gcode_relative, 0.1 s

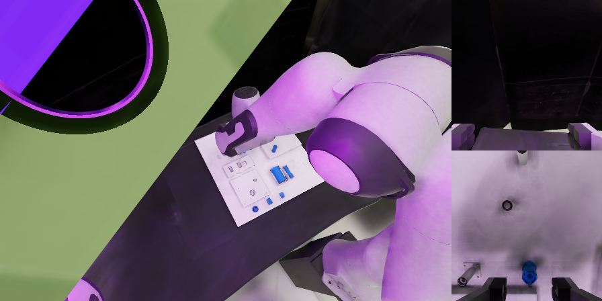R 500 -220 35, -15 3 -99, -13 -99 -1, 39. L 463 259 495, 85 2 -53, 1 -100 -2, 78. Camera 197 71 813, 39 -26 -89, -55 -83 0

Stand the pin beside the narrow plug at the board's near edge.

T1 G91 G1 X0.4 Y0.3 Z0.0 A0.0 B0.0 C0.0 S39.9
